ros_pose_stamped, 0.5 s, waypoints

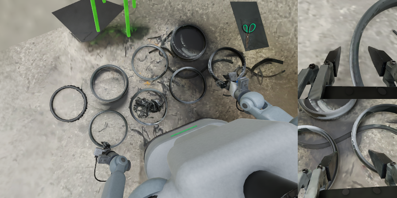R 247 -351 133, 59 -8 -81, -14 -99 0, 59. L 122 530 23, 37 46 -81, 79 -61 0, 49. Camera 224 146 1115, 6 -3 -100, -38 -93 1
right_pose: {position: {x: 0.2465, y: -0.3505, z: 0.1327}, orientation: {x: 0.948, y: -0.065, z: 0.310, w: 0.023}}
right_gripper: {position: 0.0594}
left_pose: {position: {x: 0.1215, y: 0.5303, z: 0.0229}, orientation: {x: -0.853, y: -0.419, z: -0.280, w: 0.135}}
left_gripper: {position: 0.0491}

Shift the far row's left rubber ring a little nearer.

right_pose: {position: {x: 0.2466, y: -0.3505, z: 0.1327}, orientation: {x: 0.948, y: -0.065, z: 0.310, w: 0.023}}
right_gripper: {position: 0.0600}
left_pose: {position: {x: 0.1108, y: 0.5480, z: 0.0817}, orientation: {x: -0.855, y: -0.418, z: -0.276, w: 0.137}}
left_gripper: {position: 0.0497}
